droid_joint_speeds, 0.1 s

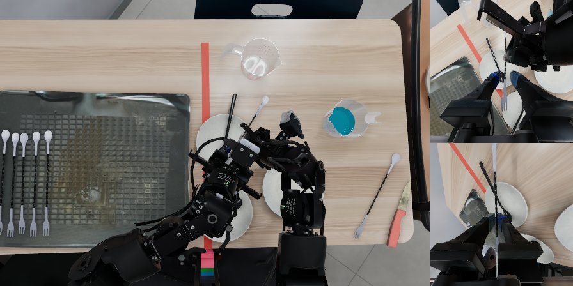R joints 24 3 2 62 45 -27 -64, 362 -87 88, 32 45 -83, -54 -63 -55, 4. L joints -31 -8 64 82 -24 27 54, 327 -60 132, 55 -28 -78, -53 -85 -8, 20. Camera 295 11 857, 7 -4 -100, 1 -100 4

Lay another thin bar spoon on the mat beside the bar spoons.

[-0.01, 0.01, -0.01, 0.00, 0.01, 0.00, 0.02, 1.00, -0.01, 0.02, 0.00, 0.01, -0.01, 0.01, 0.10, 0.77]
